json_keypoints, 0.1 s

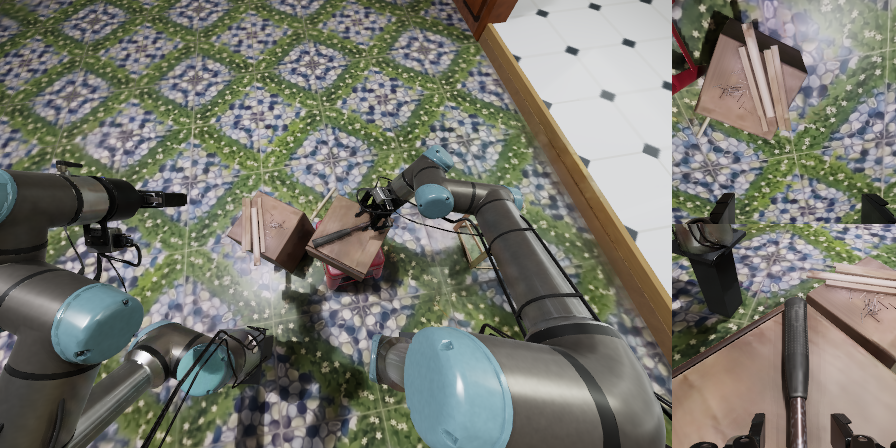R 423 -97 59, -25 56 -79, 92 40 0, 50. L 375 377 314, 47 1 -88, 1 100 2, 87. Camera 132 -22 799, 36 2 -93, 2 -100 -1
{"right": {"points": [452.9, -164.5, 153.7, 391.1, -110.9, 59.2, 454.9, -82.9, 59.0]}, "left": {"points": [319.0, 375.3, 420.3, 375.4, 430.8, 315.3, 374.8, 323.4, 313.2]}}

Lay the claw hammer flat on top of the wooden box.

{"right": {"points": [453.5, -164.6, 179.8, 391.9, -111.0, 85.2, 456.0, -82.8, 85.3]}}
